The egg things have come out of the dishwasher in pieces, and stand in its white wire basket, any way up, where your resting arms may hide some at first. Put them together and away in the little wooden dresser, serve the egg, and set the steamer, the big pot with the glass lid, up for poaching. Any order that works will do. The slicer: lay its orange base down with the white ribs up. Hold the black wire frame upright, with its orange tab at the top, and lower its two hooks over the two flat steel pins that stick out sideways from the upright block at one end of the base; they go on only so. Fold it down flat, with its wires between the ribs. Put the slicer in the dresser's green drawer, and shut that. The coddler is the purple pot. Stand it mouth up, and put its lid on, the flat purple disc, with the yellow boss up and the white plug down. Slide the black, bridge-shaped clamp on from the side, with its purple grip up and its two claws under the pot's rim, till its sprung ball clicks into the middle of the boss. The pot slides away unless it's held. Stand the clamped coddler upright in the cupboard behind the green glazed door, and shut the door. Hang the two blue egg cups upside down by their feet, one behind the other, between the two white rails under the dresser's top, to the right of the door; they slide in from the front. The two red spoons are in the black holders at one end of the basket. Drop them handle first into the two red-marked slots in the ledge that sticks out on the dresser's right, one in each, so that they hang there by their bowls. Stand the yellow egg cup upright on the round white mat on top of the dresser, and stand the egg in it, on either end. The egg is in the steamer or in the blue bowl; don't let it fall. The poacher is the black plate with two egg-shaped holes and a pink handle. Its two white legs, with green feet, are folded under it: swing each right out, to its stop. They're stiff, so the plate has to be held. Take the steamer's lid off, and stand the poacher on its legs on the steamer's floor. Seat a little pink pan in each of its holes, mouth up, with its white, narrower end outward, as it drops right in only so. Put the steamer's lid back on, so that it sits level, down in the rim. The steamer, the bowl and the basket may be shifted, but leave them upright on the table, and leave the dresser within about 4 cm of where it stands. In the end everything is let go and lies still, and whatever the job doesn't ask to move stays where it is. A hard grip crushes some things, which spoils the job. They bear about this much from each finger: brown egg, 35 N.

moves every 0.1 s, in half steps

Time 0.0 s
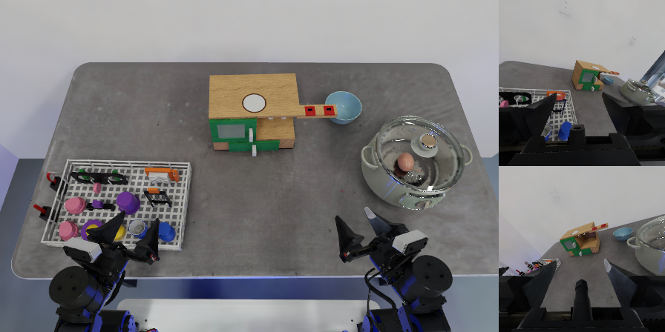C563 R556672305456520588584543532089 L443675304534516593592472471089

R520484522491510494475 L482508510482492510500
R542466544481520486475 L465514519466486521500
R563458563475528481486 L442524528447480532500
R572464572471530476500 L426534529433480537500
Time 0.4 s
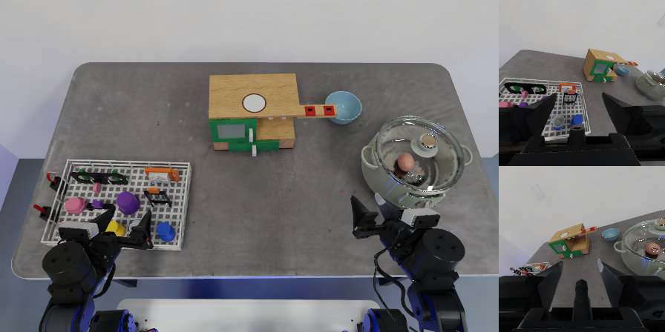C563 R564665314470534589590540516065 L435677309521543588597479487089

R579476576467528477500 L417544523423484536500
R583482579467526477500 L417546513419488534500
R592494580465524478500 L420546504419496527500
R596502580464524479500 L420544497418500522500
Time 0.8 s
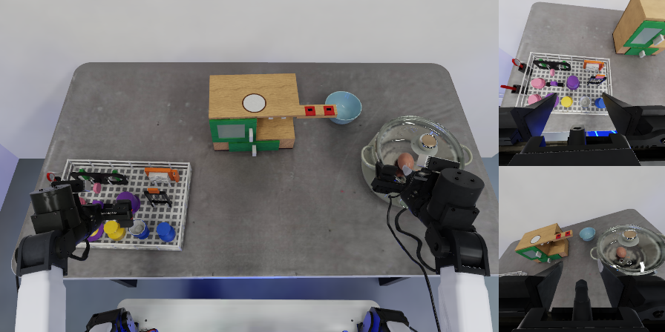C563 R580662330491556582596528492065 L419685313502583555600496502089

R602516578462522480500 L440534490439504513500
R607526574460522481500 L460524488457504508500
R614540567459520482500 L483510490478504503500
R618550562459518482500 L494504495491502501500
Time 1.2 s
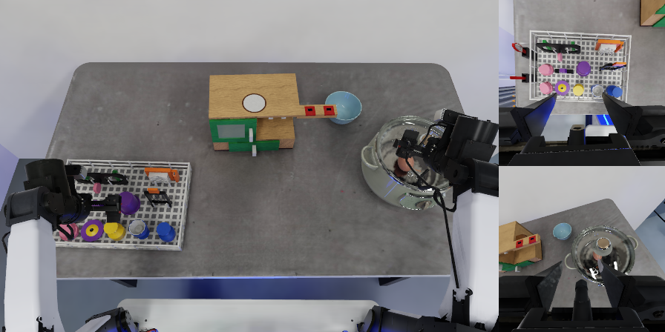C563 R601667346509575566595513473065 L412690312499595533600501501089

R608556547461514486500
R595556536466512489500
R556534517479506495500
R522516504491502497500
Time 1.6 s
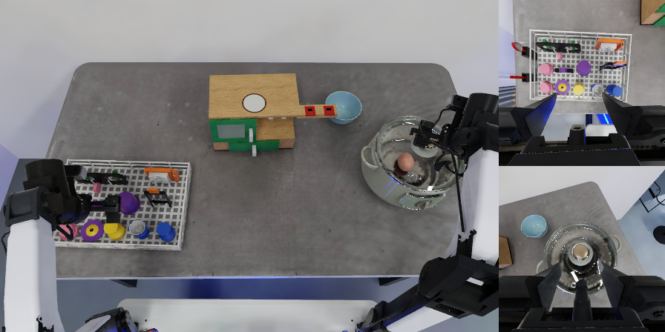C563 R616675352518584550594501465065 L412689312499595532600501501089

hold
hold
hold
R504522517 L506504513498530508477
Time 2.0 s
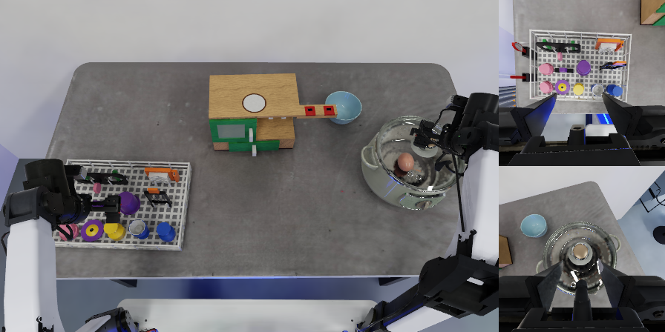C563 R616675352518584550594501465065 L412689312499595532600502498084

R509546530 L510510525500558517477
R513562540 L514514534501580526487
R514562539 L512514538502586530500
R512542531 L514514539503590532500
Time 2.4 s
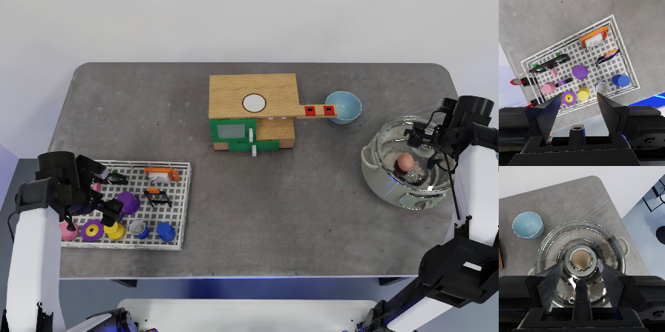C563 R618685358517585550594501466065 L414692318499595532587516454067

R508528522 L516514540503590532500
R505514511 L517514539502590530500
R503510505 L519516538502590530500
R502506503500500500460 L522516539502590530500
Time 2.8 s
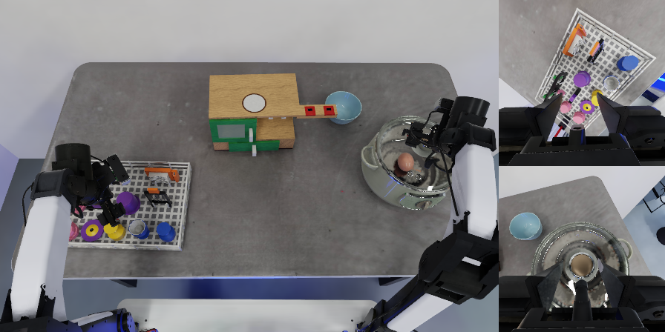C563 R618687359518585550594501466058 L417695325499595532545529416067

R502506503498500501460 L523518537503590532500
R502506503498500501460 L525518536503590532500
R499506503499500503460 L527520535502590530500
R499506503501500502460 L528522534500590532500
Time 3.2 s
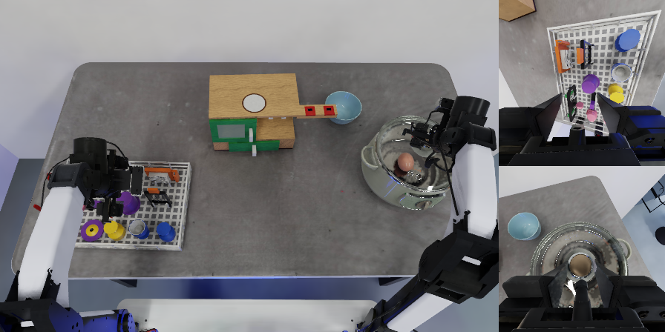C563 R619687359518585550594500465046 L421698331499594534487533407067

R499504503501500502460 L530520533500590532500
R502498506 L532520532503590532500
R502492511 L532520532503590532500
R503488515 L532522529501588533500
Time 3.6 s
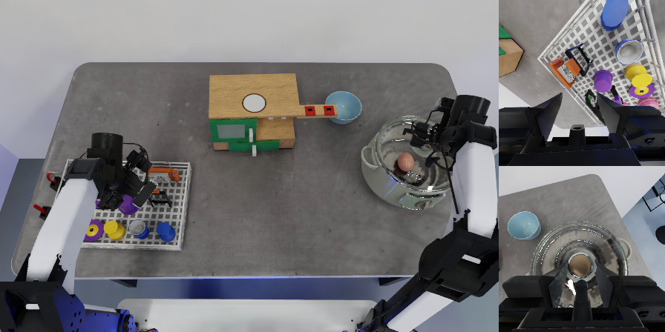C563 R619687359518586548594500465046 L427702338500594535434526430067

R505482518 L534524528501588533500
R506468520 L535524527501588533500
R506452520509500499490 L537524526501588533500
R505438518511500498490 L535524522501582533500
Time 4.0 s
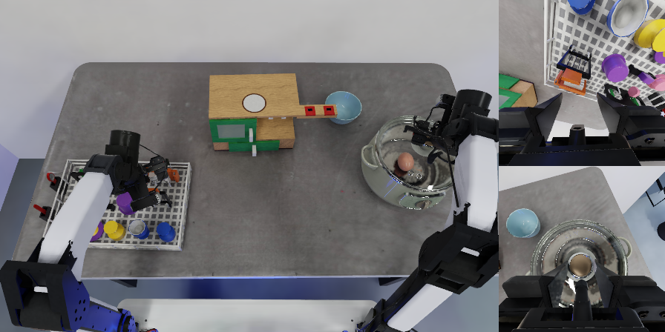C563 R619687360516588544594501465046 L433706343500593536404510475067

R505422518512500496490 L532522519502576530500
R504428517515500494490 L520514511501548519500
R505450514515500494490 L507508503500522510500
R503476505508500497490 L502506499498506504500
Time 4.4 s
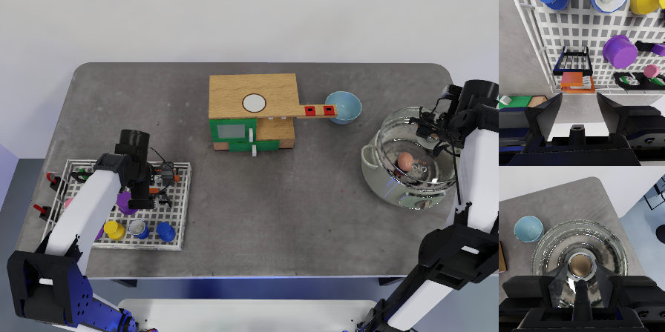C563 R619681361516587546594501465046 L437707345501593538400500501067

R503476505508500497490 L501506497
R503472508509500496490 L501506497
R504472509509500496490 L501506497
R506474508509500496490 L501504497
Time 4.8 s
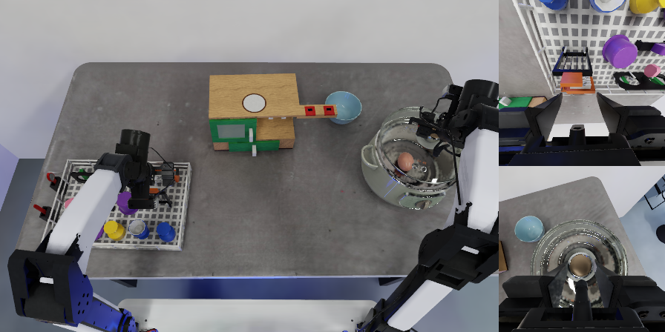C563 R619680362516587547594501466046 L437708345500593537400500502067

R505478507508500497490 L501504497
R502486503
R501494502
hold
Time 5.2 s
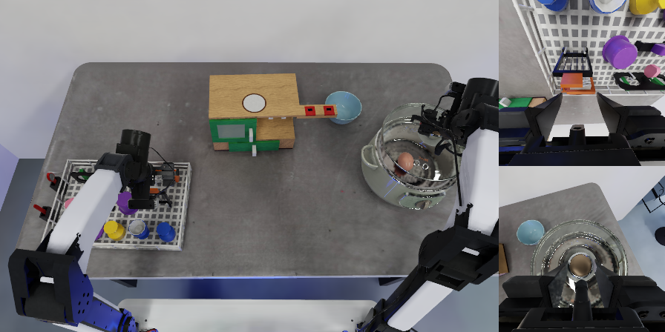C563 R620678362517585549594501465046 L437708345500593537400499502067

hold
R465498473502490499490 L497516507487500499500
R427500446502480499490 L496532515476500500500
R400500428500472500490 L496552515480500499500
R393504433501468502490 L499562513489500498500
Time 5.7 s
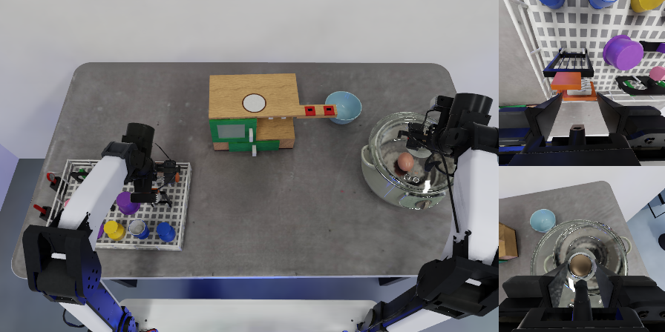C563 R606677352512585552597501477046 L436715347499597526400499502067

R396506433501468502490 L501550512
R401508430500470500490 L500534514
R398506429500470500490 L500514510
R397506428498468501490 L501506504
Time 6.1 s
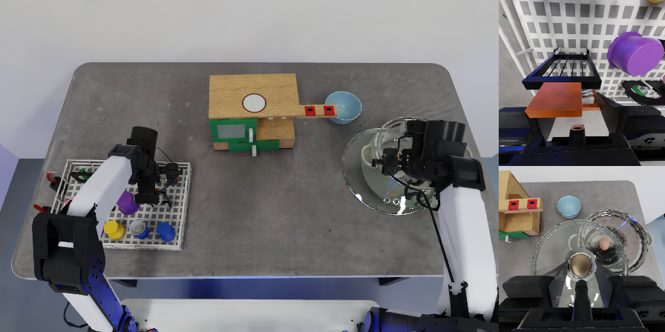C563 R587677338501584554600501496046 L436721349499597525400499502067

R398506427498470501490 L501500502502500499460
R399510424497470499490 L500500500499500498460
R401510423497472499490 L500500500499500498460
R403510423496474501490 L501500502502500499460
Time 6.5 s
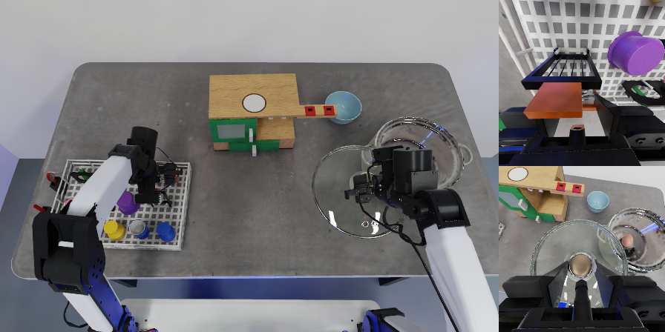C563 R567676324489583554598501518046 L436721349499597525400499502054

R437542447496484501490 L501500502502500499460
R470576470496492498490
R494600492 L500484500
R499600503 L500466500
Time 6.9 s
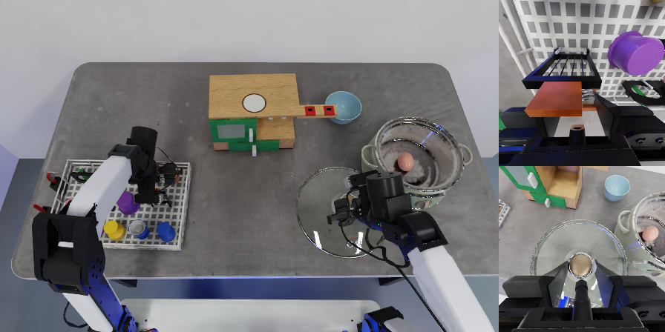C563 R560691317486585551597501524046 L436720349500597525400499502054

R498598508 L500426500
R500600510 L499394498
R501598509 L522382504509482492490
R501598509 L544388511514464481490
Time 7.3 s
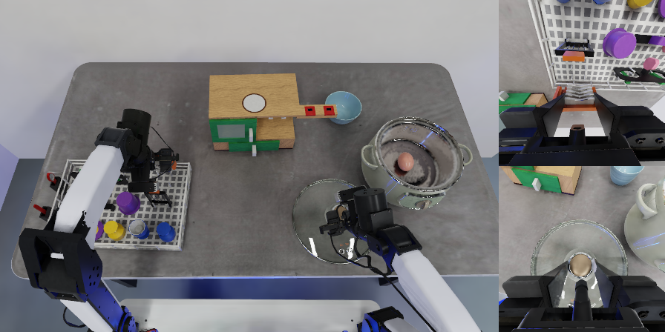C563 R560710317486585551597501524046 L438701351501596529400502496054

R500570507 L573426515519446468490
R499542506 L587456520524436457490
R498522508 L594496520523432448490
R499524506 L594516520522434444490
